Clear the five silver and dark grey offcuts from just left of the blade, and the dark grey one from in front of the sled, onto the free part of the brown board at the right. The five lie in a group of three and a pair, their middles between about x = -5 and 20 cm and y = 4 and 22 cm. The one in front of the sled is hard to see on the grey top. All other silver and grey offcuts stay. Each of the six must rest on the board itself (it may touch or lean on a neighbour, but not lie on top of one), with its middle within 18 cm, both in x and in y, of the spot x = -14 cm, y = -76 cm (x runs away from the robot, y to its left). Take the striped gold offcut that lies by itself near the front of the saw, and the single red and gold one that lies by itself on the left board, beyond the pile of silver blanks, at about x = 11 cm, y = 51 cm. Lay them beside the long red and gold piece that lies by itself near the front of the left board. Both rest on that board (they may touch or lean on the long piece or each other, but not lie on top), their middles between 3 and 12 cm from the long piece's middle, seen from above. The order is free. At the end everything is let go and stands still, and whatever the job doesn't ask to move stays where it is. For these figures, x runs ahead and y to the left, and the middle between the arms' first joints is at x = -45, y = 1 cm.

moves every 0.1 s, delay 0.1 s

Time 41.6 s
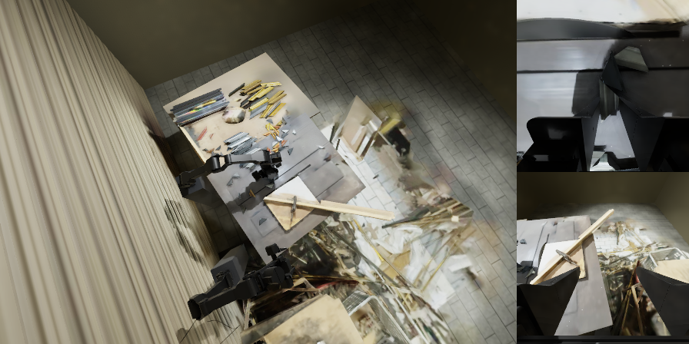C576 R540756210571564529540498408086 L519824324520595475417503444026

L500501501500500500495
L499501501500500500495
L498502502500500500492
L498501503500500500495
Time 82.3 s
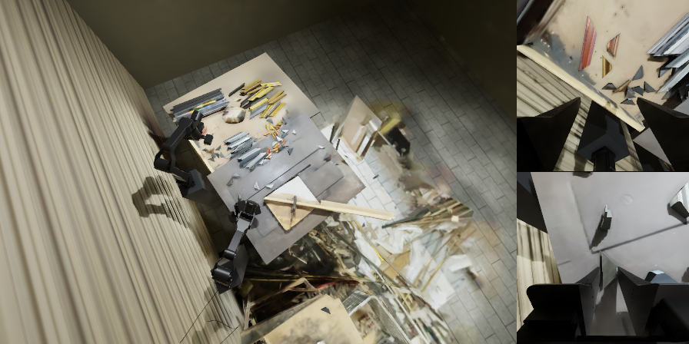C576 R480824272487592538595501531024 L412806375500600501596501472086

R500500500500500500492
R501500500500500500495
R500500500500500500492
R500500500500500500495
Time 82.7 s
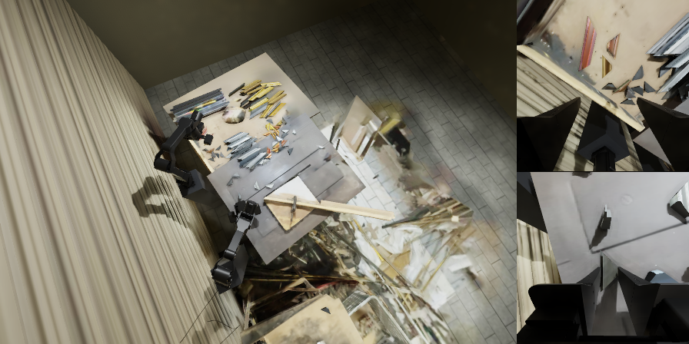C576 R480824272487592538595501531023 L412806375500600501596501472086

R500500500500500500495
R500495499500500500506
R501489498
R501483497
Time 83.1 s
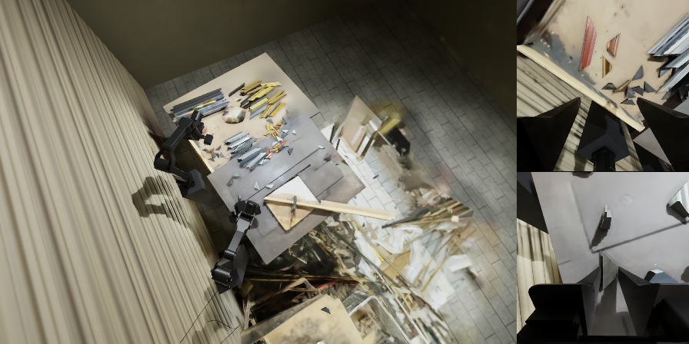C576 R480822272487592538595501531023 L412806375500600501596501472086

R501481497
R501488498
R500496500
hold
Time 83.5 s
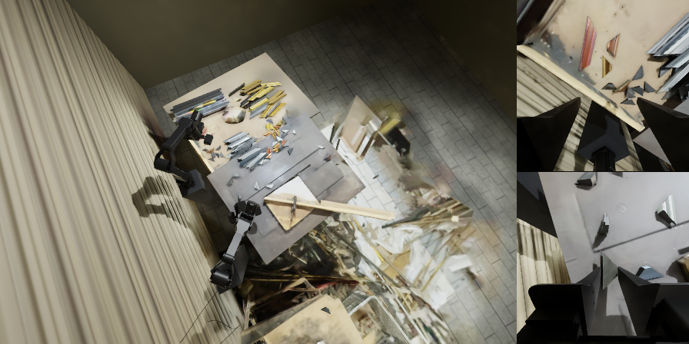C576 R481817271487592538595501531023 L412806375500600501596501472086

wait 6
R504490493500502500500
R508478487500503500500
R519474471500510500500
R528475458500517500500
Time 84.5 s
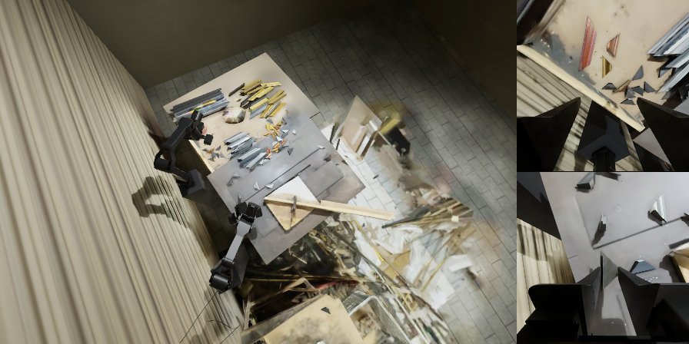C576 R484810266489592539597501526023 L412806375500600501596501472086

R536485448500522500500
R539492445500523501500
R540498443500525501500
R541499443500527500500
